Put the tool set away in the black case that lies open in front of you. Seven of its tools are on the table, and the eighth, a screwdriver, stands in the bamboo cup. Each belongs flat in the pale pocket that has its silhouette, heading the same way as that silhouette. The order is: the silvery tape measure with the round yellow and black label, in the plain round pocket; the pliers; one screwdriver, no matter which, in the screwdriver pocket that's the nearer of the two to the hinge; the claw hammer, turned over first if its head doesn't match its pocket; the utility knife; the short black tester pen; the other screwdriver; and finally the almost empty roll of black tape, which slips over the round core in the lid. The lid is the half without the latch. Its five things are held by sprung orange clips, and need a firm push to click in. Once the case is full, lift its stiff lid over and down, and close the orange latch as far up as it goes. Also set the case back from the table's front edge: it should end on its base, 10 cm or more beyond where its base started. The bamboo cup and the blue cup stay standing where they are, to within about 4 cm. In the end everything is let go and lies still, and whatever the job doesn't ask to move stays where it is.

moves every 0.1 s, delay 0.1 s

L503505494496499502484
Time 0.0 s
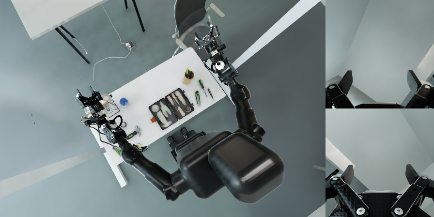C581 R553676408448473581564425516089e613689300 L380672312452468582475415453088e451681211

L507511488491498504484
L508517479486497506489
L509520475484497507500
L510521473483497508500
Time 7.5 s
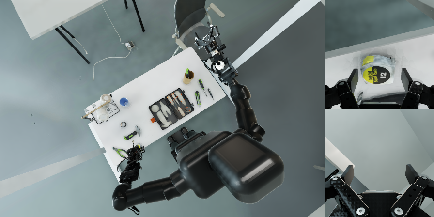C581 R553676408448473581564425516089e613689300 L437791210491595531596500528060e443670166

L501500499500500500476
L500500500500500500483
L500500500500499500483
L500500500500499500483
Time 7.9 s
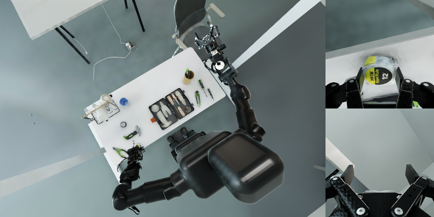C581 R553676408448473581564425516089e613689300 L437791210491595531596500528053e443670166

L500490500
L500480500
L500471509
L502468517500501501490
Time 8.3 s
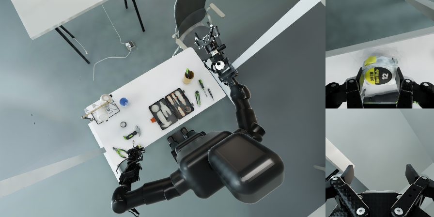C581 R553676408448473581564425516089e613689300 L438785210491595530596500529053e443666165

L507474528
L508481534
L511485534502501500490
L513489535
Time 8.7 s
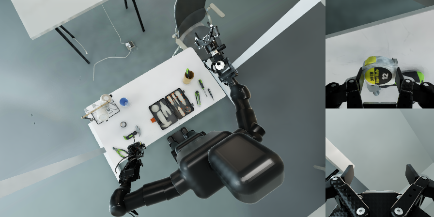C581 R553676408448473581564425516089e613689300 L442776220491595530596500528053e443663166

L513492536501502500490
L516492538501503499490
L510494525
L510497525
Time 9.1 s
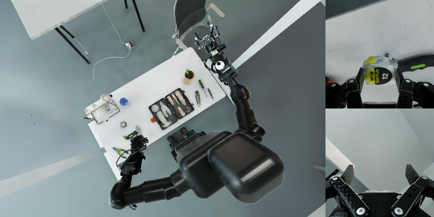C581 R553676408448473581564425516089e613689300 L447774232493595531597499525053e442666172

L512499530501501500490
L516498539
L510498525
L510498525
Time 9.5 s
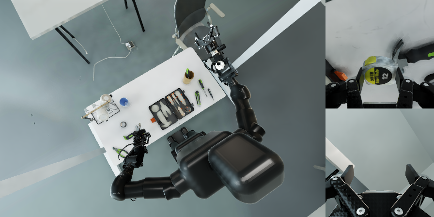C581 R553676408448473581564425516089e613689300 L452774243493595532597499524053e441670180

L511499530500501500490
L516498539
L511499526
L511499525501502500490
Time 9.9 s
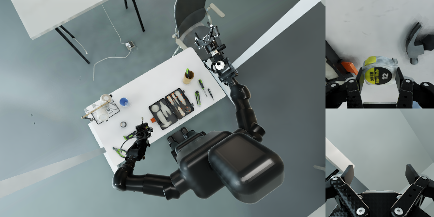C581 R553676408448473581564425516089e613689300 L457774254493595531597499523053e442673189

L512500530
L516498538501502500490e507502536
L512498525e505497526
L510496527
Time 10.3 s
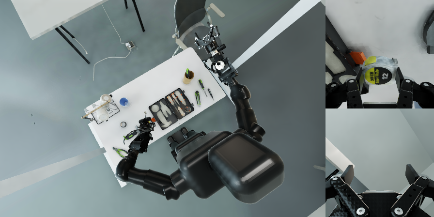C581 R553676408448473581564425516089e613689300 L461774264494595531598499522053e445676199

L512498532501501500490
L516498538
L511498525
L511499524501502499490e510495525
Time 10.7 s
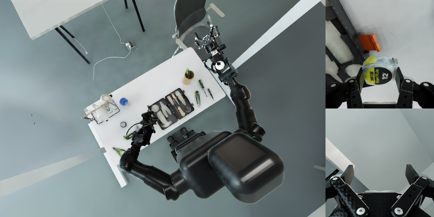C581 R553676408448473581564425516089e613689300 L466774275494595532598499521053e449677209

L512501530e515495531
L514497540
L517502537501502500490
L517506532
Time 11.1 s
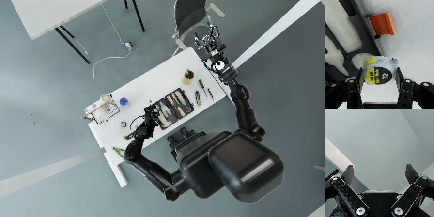C581 R553676408448473581564425516089e613689300 L470776287495595531598499520053e455678219

L515506527
L511509520
L507512514e516505514
L506512508500501500490e513505511
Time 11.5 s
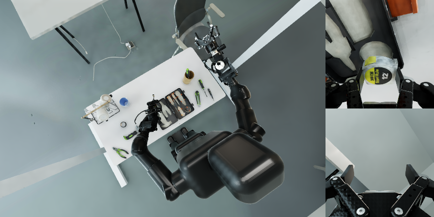C581 R553676408448473581564425516089e613689300 L474780294495595531598498519053e462681226

L505507509
L503504506
L502506502
L501507500
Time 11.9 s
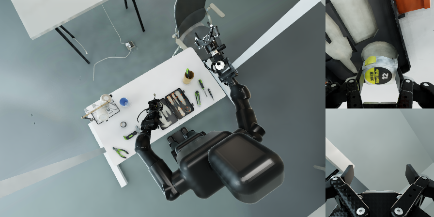C581 R553676408448473581564425516089e613689300 L475783297495595532598499518053e465683228

L501507500
L500507501
L500507501
L501505500
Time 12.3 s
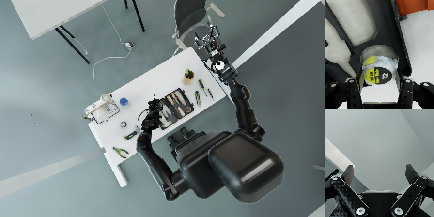C581 R553676408448473581564425516089e613689300 L475786297495595532598499518053e467685228

L501502501
hold
hold
hold
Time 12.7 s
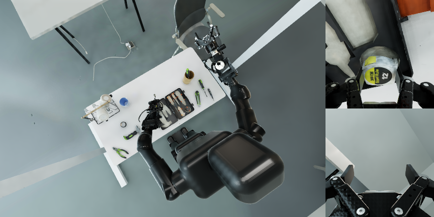C581 R553676408448473581564425516089e613689300 L475786297495595532598499518053e468686229

hold
L500503500
L500505500
L501506500
L501504501
L501504500
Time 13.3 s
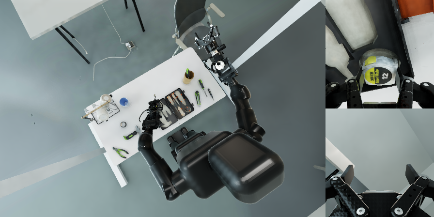C581 R553676408448473581564425516089e613689300 L475788297496595532598499518053e469687229

L500504500
L500503500
hold
hold
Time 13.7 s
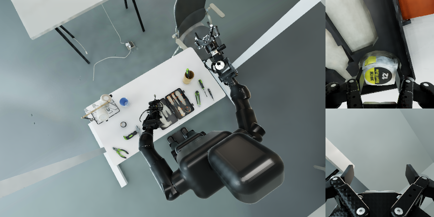C581 R553676408448473581564425516089e613689300 L475789297496595532598499518053e469688229

hold
L500499500500500500514
L500500500500500500507
hold
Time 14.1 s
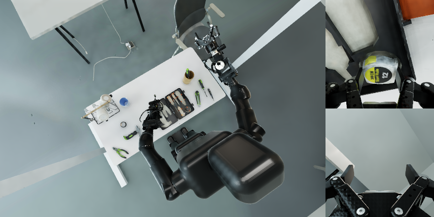C581 R553676408448473581564425516089e613689300 L476789297496595532598498518061e469688229

hold
hold
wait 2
L499491499
L498482498
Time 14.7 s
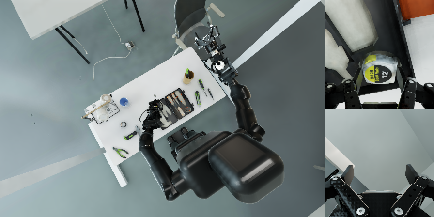C581 R553676408448473581564425516089e613689300 L476788296496595531598499518060e467686228

L489476492500497500514
L482477484500495500514
L475484478500493500509
L473490475500492500500
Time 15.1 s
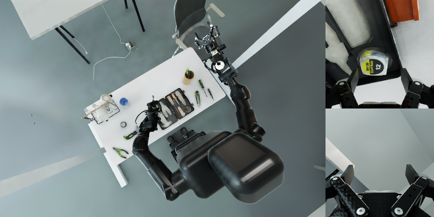C581 R553676408448473581564425516089e613689300 L471780291494595531597498523073e460681223

L474493474499493500500
L475495473499493499500
L474495473500492499500
L473496471499492500500e485484482
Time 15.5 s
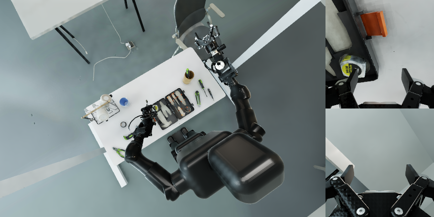C581 R553676408448473581564425516089e613689300 L461778280492595530594497533073e452676216

L482498481499495500500e492486492
L482495484500495500500
L480494479500494500500
L473496471499492501500
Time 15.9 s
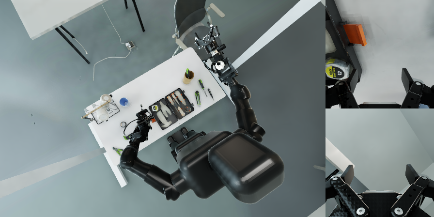C581 R553676408448473581564425516089e613689300 L453777272490595529592498540073e448672209

L483498481500495500500
L483498480500495500500
L479497476500493500500e494487486
L473497470499492500500e493485483
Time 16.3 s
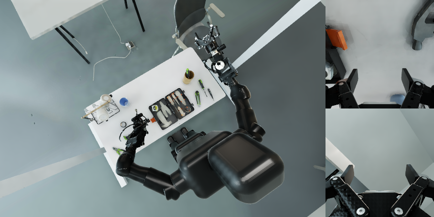C581 R553676408448473581564425516089e613689300 L446776262488596527588498548073e445669203

L483495485500495500500
L483496484500495500500
L480497477500494500500
L474498470500492501500
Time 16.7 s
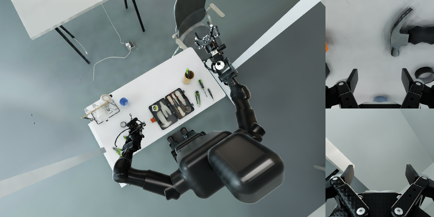C581 R553676408448473581564425516089e613689300 L438775255486595526584498555073e443666197

L484499480500495500500
L484501480499495500500
L479501476500494500500
L474501470499492500500
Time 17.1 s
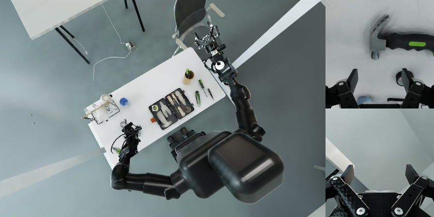C581 R553676408448473581564425516089e613689300 L431775246484595525579498561073e441664191

L482501480499494500500
L484502481500495500500
L480503475500494500500
L473503468499492501500
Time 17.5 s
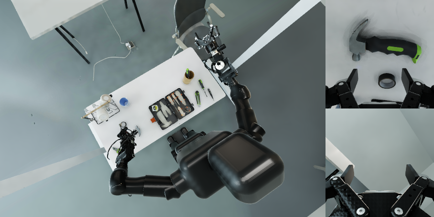C581 R553676408448473581564425516089e613689300 L423775237482595523574498567073e441663185

L483502480500494501500
L484502480500494500500
L481503476500494500500
L474503469500492501500
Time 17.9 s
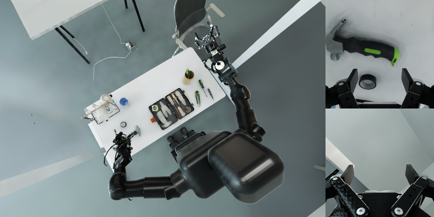C581 R553676408448473581564425516089e613689300 L415776229479595522568498573073e441663181

L484502480500495500500
L483502479500495500500
L480503476500493500500
L475504468499492501500
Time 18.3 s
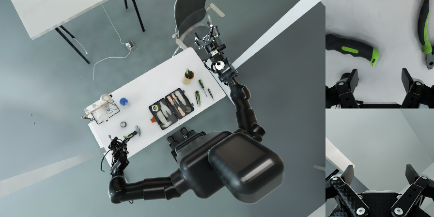C581 R553676408448473581564425516089e613689300 L407777220477595521561497579073e441663177

L485502479500495500500
L485502479500495500500
L483503479500494500500
L482503476499494501500
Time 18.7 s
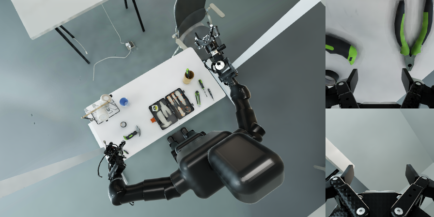C581 R553676408448473581564425516089e613689300 L400778212475595520555497583073e441664175

L487502481500496500500
L492501488
L493501489500497500500
L493502490
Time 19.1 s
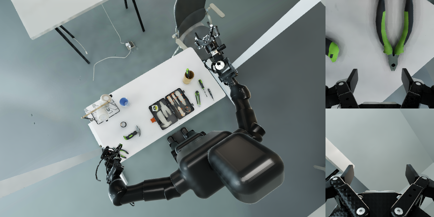C581 R553676408448473581564425516089e613689300 L395778207474595519552497586073e441665174

L493502490499498500500
L495501492499498500500
L496501494
L496501494500498500500
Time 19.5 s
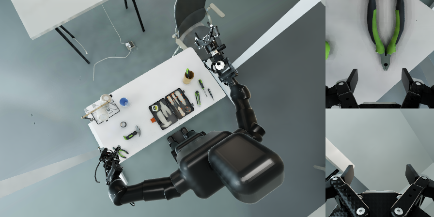C581 R553676408448473581564425516089e613689300 L393778204473595518550497587073e441666174

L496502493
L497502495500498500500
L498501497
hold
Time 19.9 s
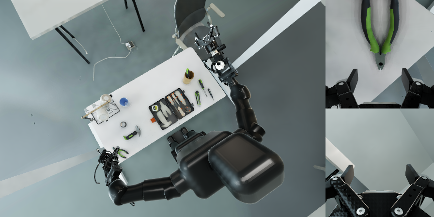C581 R553676408448473581564425516089e613689300 L391779202473595518548497588073e441666174

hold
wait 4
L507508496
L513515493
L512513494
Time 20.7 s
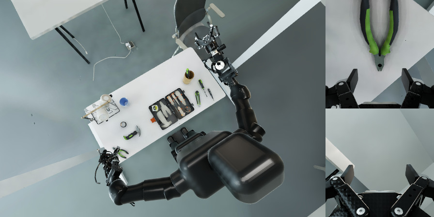C581 R553676408448473581564425516089e613689300 L393781201472594518547497588073e441667174

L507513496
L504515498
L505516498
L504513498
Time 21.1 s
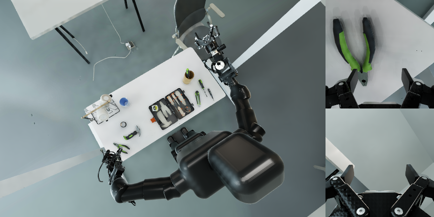C581 R553676408448473581564425516089e613689300 L395787200473595517547497588073e442671174

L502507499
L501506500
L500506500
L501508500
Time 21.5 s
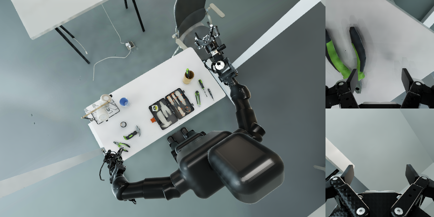C581 R553676408448473581564425516089e613689300 L396790199473595517547498588073e442674175

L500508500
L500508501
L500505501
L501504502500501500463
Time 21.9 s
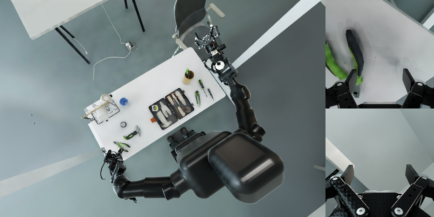C581 R553676408448473581564425516089e613689300 L395792199473595517547497588078e442675176

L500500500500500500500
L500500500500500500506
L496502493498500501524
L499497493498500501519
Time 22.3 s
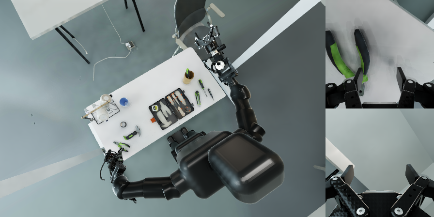C581 R553676408448473581564425516089e613689300 L396791200474595518547496588074e442674176

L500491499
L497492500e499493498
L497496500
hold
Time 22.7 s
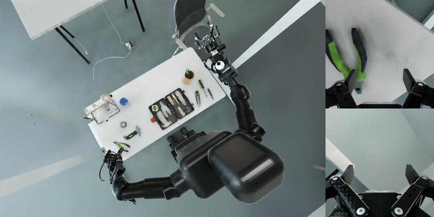C581 R553676408448473581564425516089e613689300 L396789199474595518547496588077e442672175

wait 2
L499490500500500501493
L500480502500500501493
L500480514500498501500
L500485525500497501500
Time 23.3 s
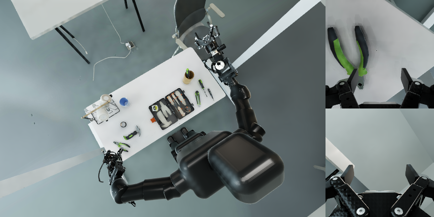C581 R553676408448473581564425516089e613689300 L396784200473595516546498589071e441669174

L503494533501498501500
L503500530501498501500
L504503523
L502508513
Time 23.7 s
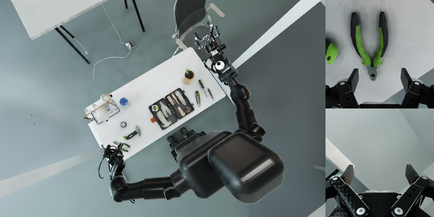C581 R553676408448473581564425516089e613689300 L398783211471595516543498590071e441669177

L500511506
L502513503
L502510502
L502508502
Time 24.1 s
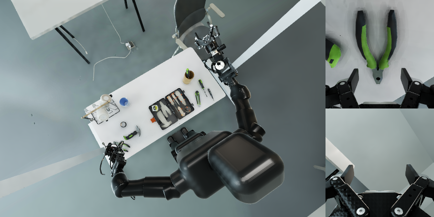C581 R553676408448473581564425516089e613689300 L397787212471594516543498590071e441672180

L501507501
L501508501
L501509501
L501508501
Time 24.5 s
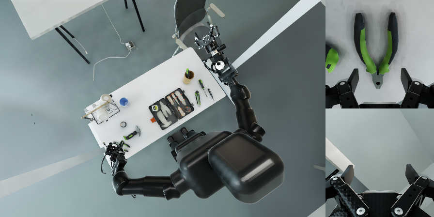C581 R553676408448473581564425516089e613689300 L397790212471594516543498590071e442674181

L502504501500500500468
L501502501500500500468
L501501501501500500479
L499500499500500501492e501504501
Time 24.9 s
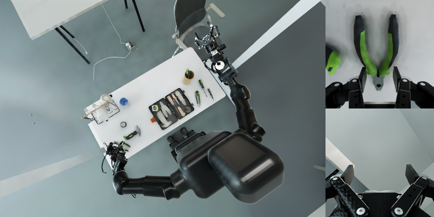C581 R553676408448473581564425516089e613689300 L398789212471594516543498590042e442674181

L500500500500500500500
L500500500
hold
hold
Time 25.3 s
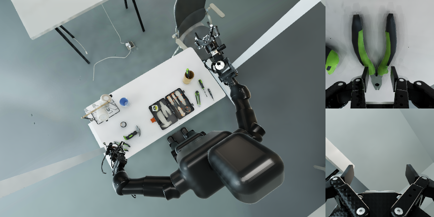C581 R553676408448473581564425516089e613689300 L398789212471594516543498590039e442674181

hold
hold
L500497501500500501537
L500495501500500501537
L501495502501500500524
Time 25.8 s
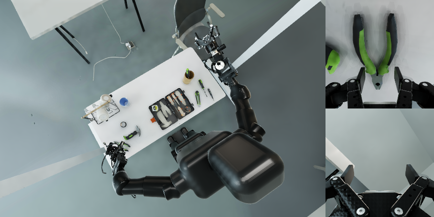C581 R553676408448473581564425516089e613689300 L398789213471594516543498590069e442673181

L502497502501500500506
L503499503
L502500502
hold
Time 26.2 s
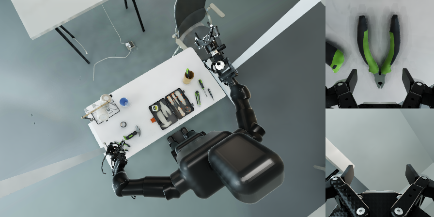C581 R553676408448473581564425516089e613689300 L399788213471594517543497590075e441673180

hold
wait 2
L500503500
L500506500499500499500
L501507500
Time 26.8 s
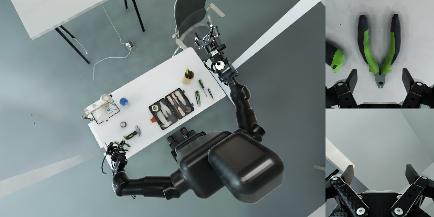C581 R553676408448473581564425516089e613689300 L399789213471594516543497590075e442673181

L501507500
L501508499
L501506499
L502505500
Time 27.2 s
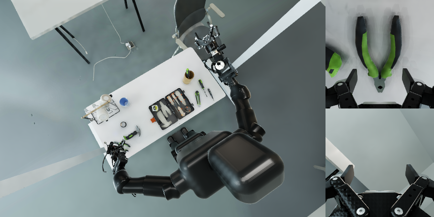C581 R553676408448473581564425516089e613689300 L399791213472595516543498590075e442676182

L501506500
L501504500
L502502499
hold
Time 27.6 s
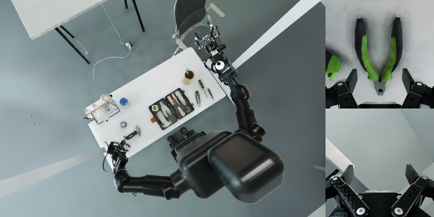C581 R553676408448473581564425516089e613689300 L399792214472595516543498590075e442677182

hold
hold
L500501499500500500464
L500501498500499500464
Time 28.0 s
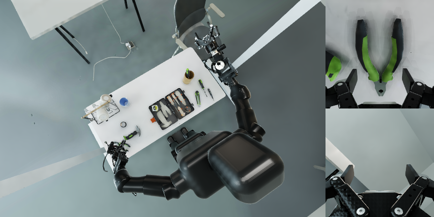C581 R553676408448473581564425516089e613689300 L399793214472595516543497590064e442677182

L500501499500499500475
L500500499500500500483
L500500499500500500483
L500500499500500500483
R503506497500501495460 L500490499
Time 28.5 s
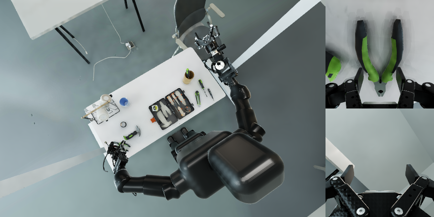C581 R553676408448473581564425516089e614689299 L399793214472595516542497590057e442676182

R505512493500502491460 L500480499
R510519490500503486468 L500476505
R511522488500503483487 L503479508501501501490
R513524487500503482500 L511480514501503500490
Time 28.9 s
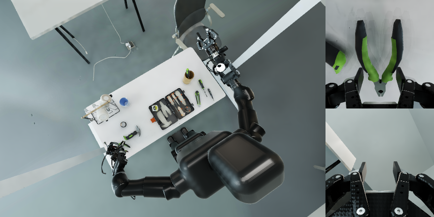C581 R555683404447483583550415515047e621690297 L401786214472595516543497590057e441670180

R512524486499502481500 L515480517501504500490
R512524486499501482500 L519483524501504499490
R512521487500501483500 L522486525501504499490
R509515492500501488500 L517490521502504500490
